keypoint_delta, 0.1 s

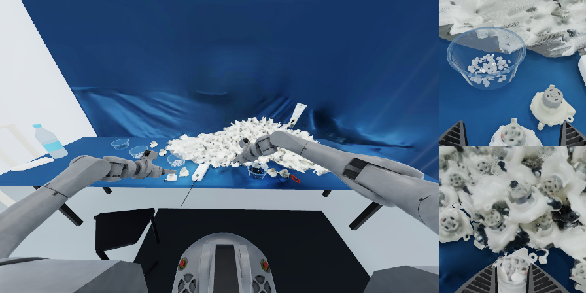R 113 516 673, -28 74 61, 91 0 41, 30. L -323 520 586, 20 67 71, 96 0 -27, 94. Base. Camera 589, 0 51 86, 100 0 0

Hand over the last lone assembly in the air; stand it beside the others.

R497496501525500512471499488 L500500500505500498496500500 B500500500
